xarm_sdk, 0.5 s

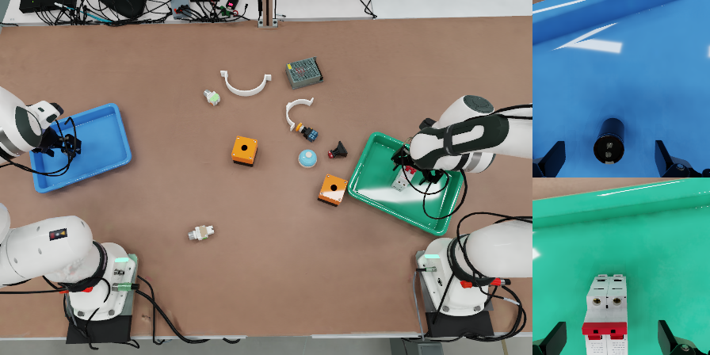R 271 -438 49, -14 9 -99, -57 -82 0, 89. L 383 721 32, 0 1 -100, 10 -100 -1, 89. Camera -91 17 1036, 35 1 -94, -1 -100 -1
right.set_servo_cartesian([271.1, -437.6, 49.4, 179.8, 9.7, -34.6])
right.set_gripper_position(849)
left.set_servo_cartesian([383.0, 721.4, 32.3, -179.6, -0.2, 5.5])
left.set_gripper_position(847)

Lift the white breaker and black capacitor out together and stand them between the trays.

right.set_servo_cartesian([273.2, -434.7, 45.9, 179.8, 9.8, -34.5])
left.set_servo_cartesian([389.5, 721.9, 27.8, -179.7, -0.2, 5.3])
